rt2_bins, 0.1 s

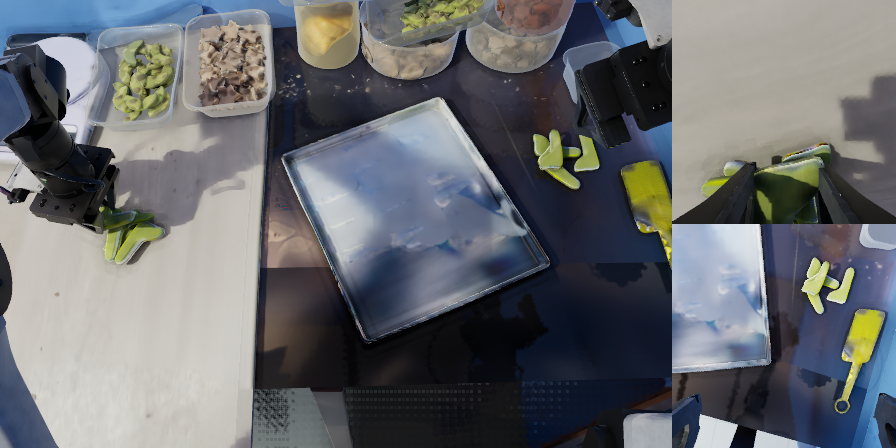R 294 -300 259, 35 3 -94, 17 -99 3, 90. L 412 281 29, -3 0 -100, 93 -36 -3, 30. Camera -3 -3 688, 47 -3 -88, -15 -99 -5

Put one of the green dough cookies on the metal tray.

0 131 126 122 126 130 134 0 129 118 128 127 128 122 198
